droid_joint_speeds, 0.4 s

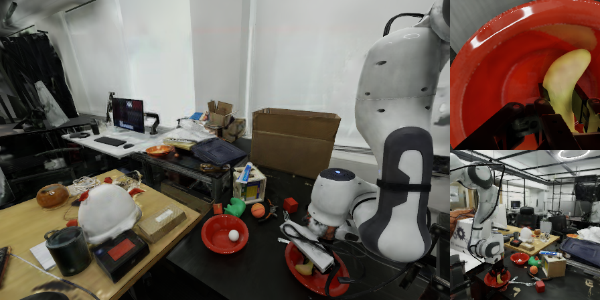R joints 11 53 -5 -134 -21 188 133, 410 73 21, -1 0 -100, 96 -26 -1, 26. Camera 331 521 563, 69 -63 -36, -67 -74 1

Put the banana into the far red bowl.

[-0.04, -0.29, 0.03, -0.18, -0.03, -0.11, -0.04, 0.94]
